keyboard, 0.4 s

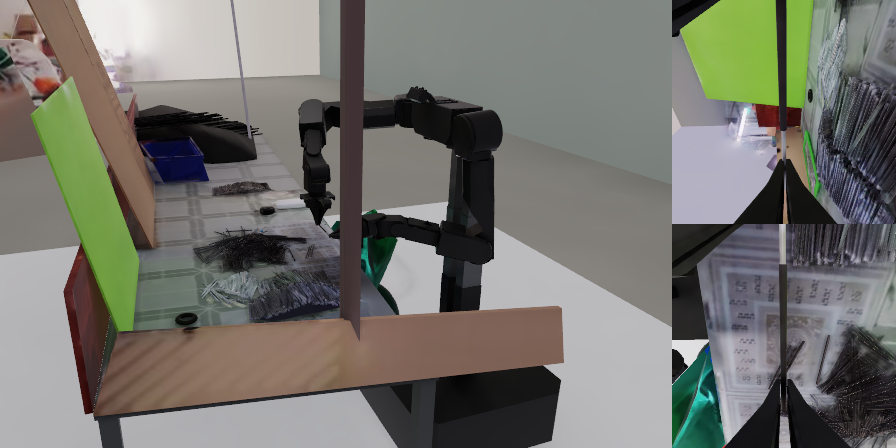R -60 657 1821, 0 100 0, -94 0 -34, 5. L -10 666 1714, -90 3 -44, 3 100 1, 1. Camera 795, 0 34 94, 100 0 0

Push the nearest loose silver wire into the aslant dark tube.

R> x5 L> a5 w11 x1
